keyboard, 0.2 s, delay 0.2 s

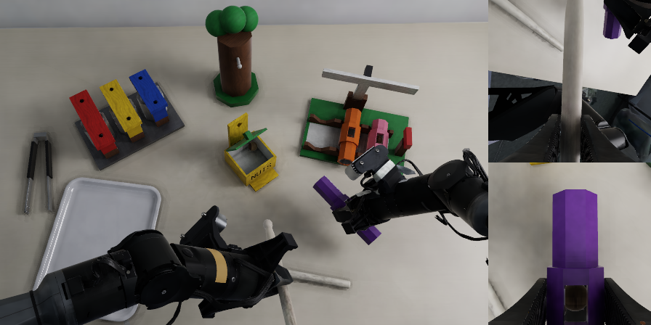R 188 778 262, -50 85 14, 72 32 62, 38. L 46 640 111, 65 76 7, 66 -61 44, 14. Camera 856, 0 91 41, 100 0 0

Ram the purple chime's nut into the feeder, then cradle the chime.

R> a18 r6 w6 k5 e5 j3 x11 L> x14
